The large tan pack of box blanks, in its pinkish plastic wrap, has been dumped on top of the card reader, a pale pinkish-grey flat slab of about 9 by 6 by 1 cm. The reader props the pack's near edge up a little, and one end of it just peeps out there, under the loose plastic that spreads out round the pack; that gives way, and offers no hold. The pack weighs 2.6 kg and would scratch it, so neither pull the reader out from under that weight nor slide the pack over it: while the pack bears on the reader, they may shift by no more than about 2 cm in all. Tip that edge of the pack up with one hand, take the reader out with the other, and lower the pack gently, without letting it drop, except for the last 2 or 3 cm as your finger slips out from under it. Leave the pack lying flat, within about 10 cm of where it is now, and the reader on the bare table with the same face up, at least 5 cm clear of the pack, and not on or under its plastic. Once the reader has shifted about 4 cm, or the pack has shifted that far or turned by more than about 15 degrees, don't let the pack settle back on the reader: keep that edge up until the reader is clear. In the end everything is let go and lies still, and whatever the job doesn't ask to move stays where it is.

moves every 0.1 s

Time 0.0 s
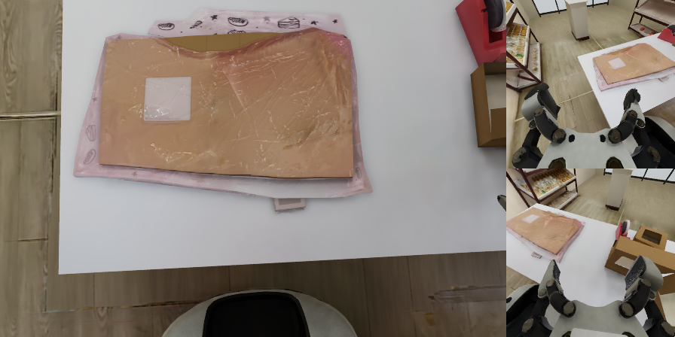C579 R604712297458528586590497544121e598725177 L385707280531527591595502468120e417730178

R490506500498501499500 L509506504501501505500
R479513501496502498500 L518511508502502509500
R469517500494502499494 L525512512503503511489e513500485
R467518500494502499494 L527513513503503513489e501490464
R469516500495501498500 L528518508500504512493
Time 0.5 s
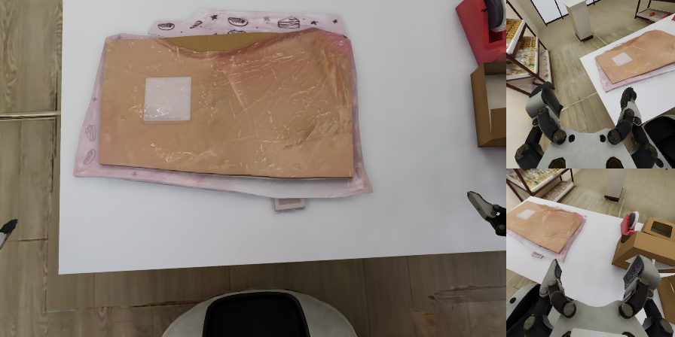C579 R593720298463536586592498540116e593727176 L393713284527528592592522466110e421730173

R469516499494501498495e493501494 L528519507500504511491
R468518499494502498495e492501494 L528518510502504512492e507495482
R469517498494502499500 L527517509501504510495
R469517497494502499495 L527517508501503510492
R468518498494501498500 L527516509503503512492e512498489
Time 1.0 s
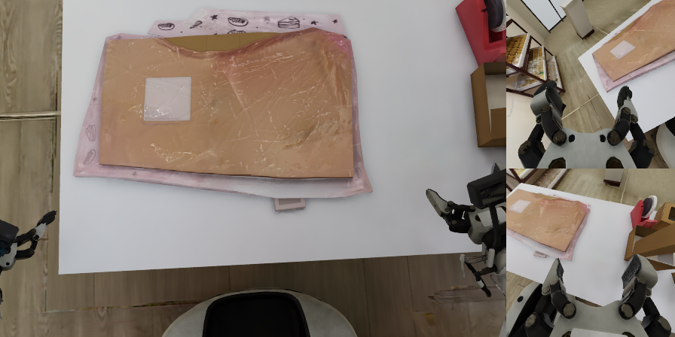C579 R579729298469547583594500535109e588729174 L405722289525531592583543463098e426729166

R469516498495501499500 L527515508503504510495e500492483
R469516497495502499495 L527518507501504511492
R467518496494502499500 L528520507501503513492
R468516497494501499500 L527517507502503511495e484487483
R469515497495501499500 L527518506501504510492e479486484
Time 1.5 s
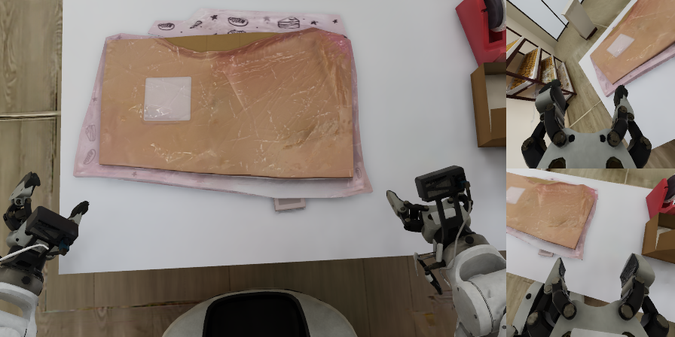C579 R565738298474556579595501531104e584731175 L417730293522531593570561463087e424725159

R468517496495501499500 L528522505500505513492
R469516495494501499500 L526519505501504511495
R469516495494502499492 L526520505502503511492
R467517494494502499492 L527522505502503512492
R469517494495501499495 L526522504501504510495
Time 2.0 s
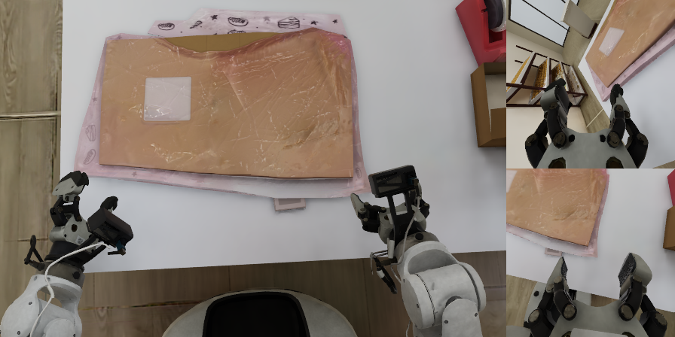C579 R552746296480564574597501526097e579733178 L428739295519532593553576463075e420723157

R470517493495501499495 L525521503501504511492
R469519492493502499500 L525522504501503512493
R470518492494501499500 L524521504501503511495
R471517492495501499500 L523521503502503511494
R470520490494502499500 L523523502502503512495
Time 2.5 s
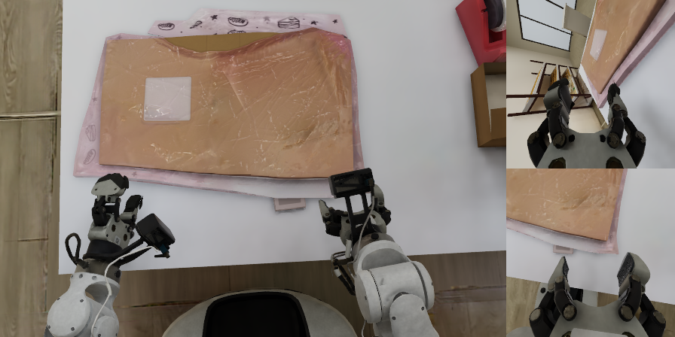C579 R537757293485573567598500521093e572736181 L440751296516532593531588465064e419724159

R471518490494502499500 L523523501501503511500
R472518489494502499500 L522523501501503511500
R472518488494502499500 L522523501502503512500
R473518487494502499500 L521523500502503511500e492503511
R484510493497501500500 L513513500501501505500e488501509
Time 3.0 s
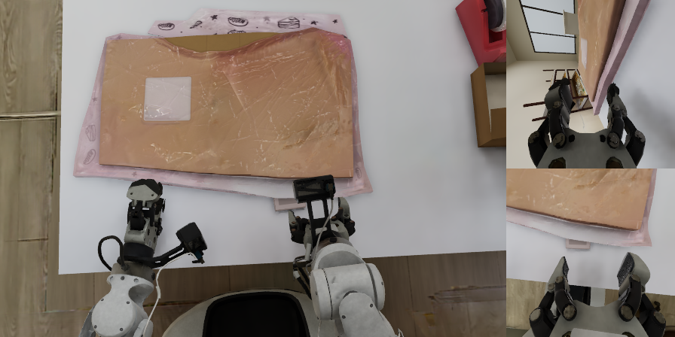C579 R526765288490579561599500517093e563737182 L450761296514531594513594467063e418725162

R488508493497500500500 L509511499500502505500
R489509493497501499500 L510511500501502507500
R486510492497501499500e482498494 L510513499501501507500
R488508493497501499500e482498493 L508510500501501504500e487500511
R490507493 L507508500500501503500e482499513
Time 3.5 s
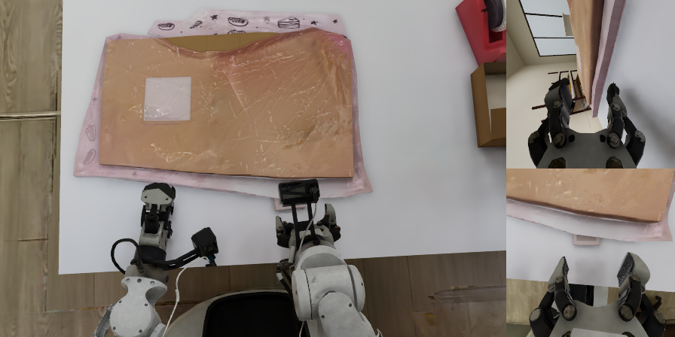C579 R519769285492582557599500515093e557737181 L454767295512531594503595469063e415726166

R495504496 L504504500500501503500
R496504497 L505503500501501502500
R496504496499501500500e487497493 L503504500e489499509
R495504495e484496492 L503505499500501502500e486498511
R495505495498501500500 L504504500500501503500
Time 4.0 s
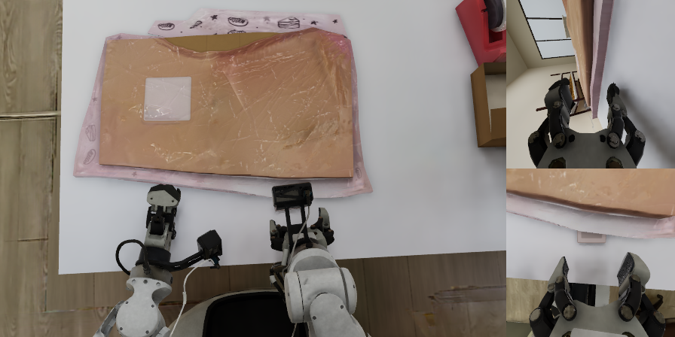C579 R517771283492583556599500514093e553736179 L456769295512531594498595469063e410725170

R496505496 L504504500500501503500
R497503497 L503503500e491499509
R498502498 L501502500e491498508
Re494499498
Re494499498
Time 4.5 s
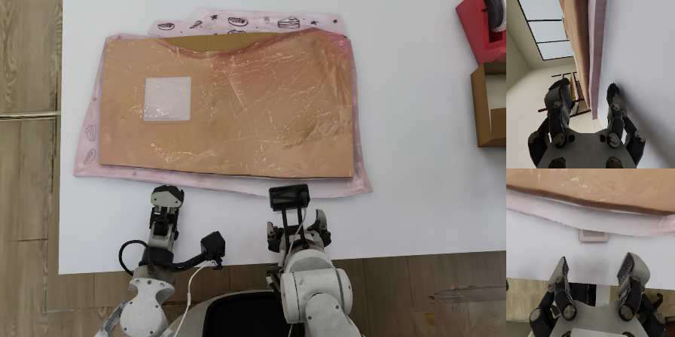C579 R516772283492583555599500514093e551735178 L457770295512531594496595469063e408725173

hold
hold
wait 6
L501503508
L502506516
L503505519
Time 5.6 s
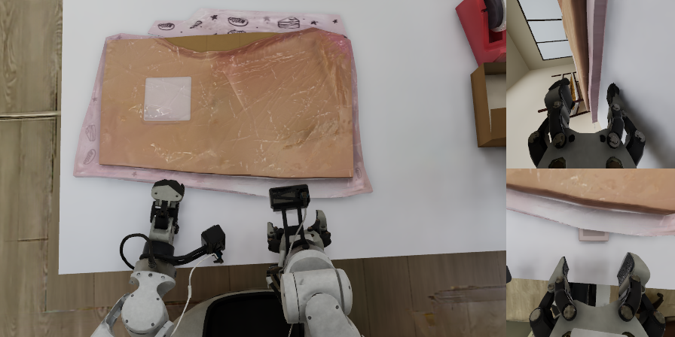C579 R516772282493583555599500514093e551735177 L457772298512531594496595469063e409726175

L503503517e498504521
L503502514e495502520
L502501512
L501501507
L502501506
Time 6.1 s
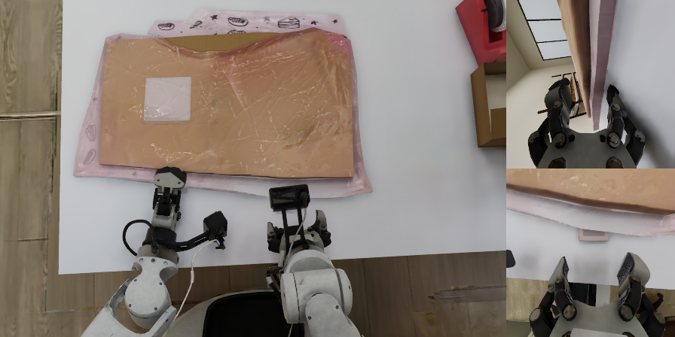C579 R516772282493583555599500514093e551735177 L458773305512531594496595470063e408728182

L503501506
L503502506e497500510
L502502506e496500511
L501502506
L500502504
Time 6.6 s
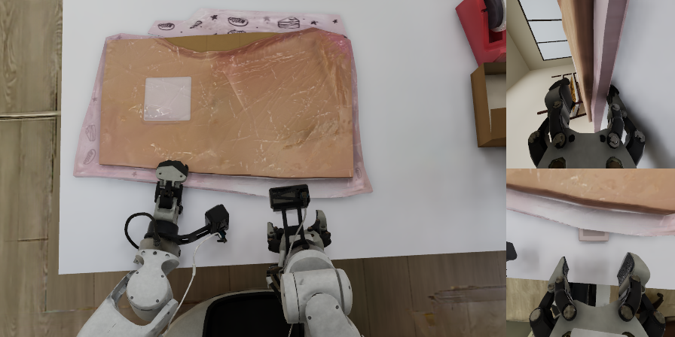C579 R516772282493583555599500514093e551735177 L458773308512530595496595470062e408728186

L501502501
L502502500
L502502500
L502502499
L501502499
L501502499
L501502499
L501502499
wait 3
L501502507
L501502515
L500505515498499501489
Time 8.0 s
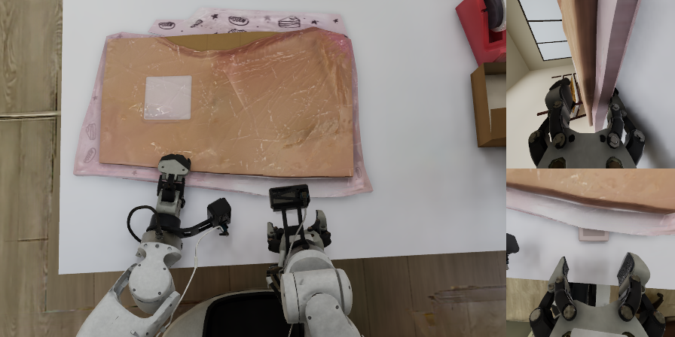C579 R516772282493583555599500514093e551735177 L460773310513531594496595470059e410729188

L499507512496499501489
L500500500500500500493
L500500500500500500500
L500502500
L499500504
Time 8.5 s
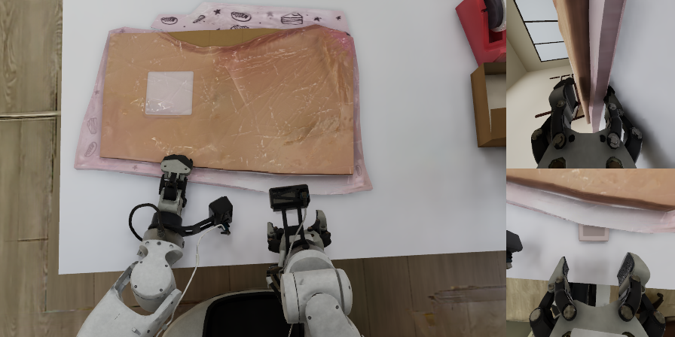C579 R516772282493583555599500514093e551735177 L460774311513533594496594467049e410729189

hold
hold
hold
L499501502
L499502503499499501500
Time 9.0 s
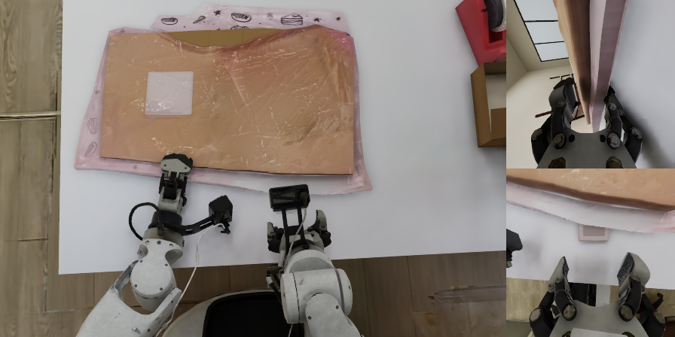C579 R516772282493583555599500514093e551735177 L460774312513533594496594467049e410729190

L499502503
L499502503498500501500
L499503502497500501484
L499504501497499500484
L499500501499499500480
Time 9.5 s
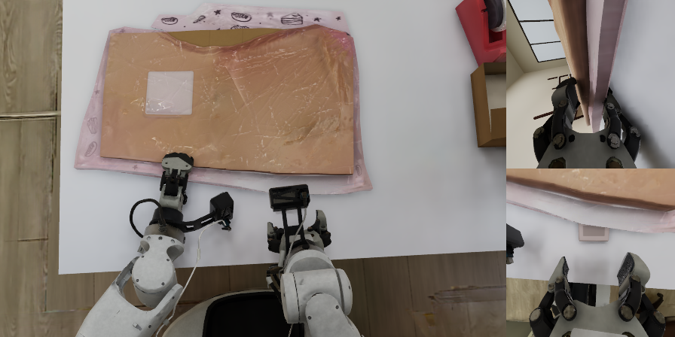C579 R516772282493583555599500514093e551735177 L460775313512536593495593464041e411730191

L499499501499500500482
L499496501500500500482
L499494501501500500483
L499489502503500500490
L499485503505500500490
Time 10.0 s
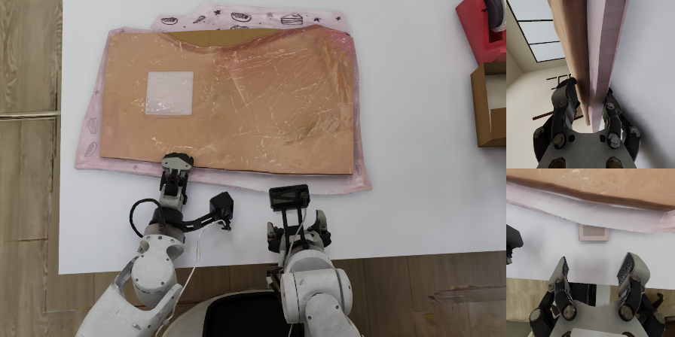C579 R516772282493583555599500514093e551735177 L460775313512537592495593463041e411730191

L499486503504500500490
L500487503504500500490
L500487504504500500490
L500487505503500500490
L500487505503500500490
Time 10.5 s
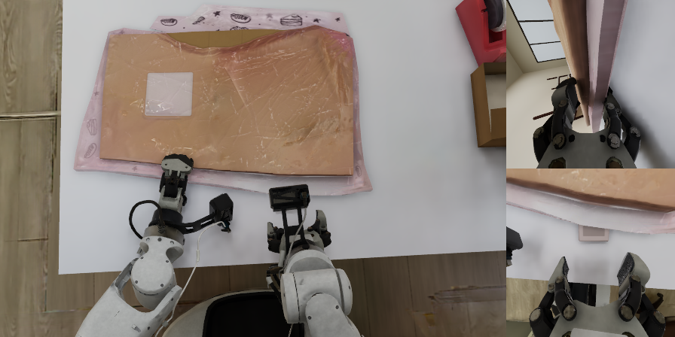C579 R516772282493583555599500514093e551735177 L460775312512536592495593464041e411729190

L500487505504500500490
L500489505503499500490
L500491504
L501494503
L501495503
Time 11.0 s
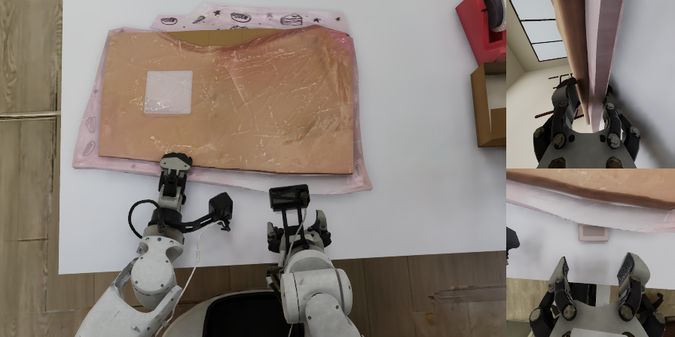C579 R516772282493583555599500514093e551735177 L460773312511535593495594465040e410729190

L501496502
L501496502
L501498501
hold
hold
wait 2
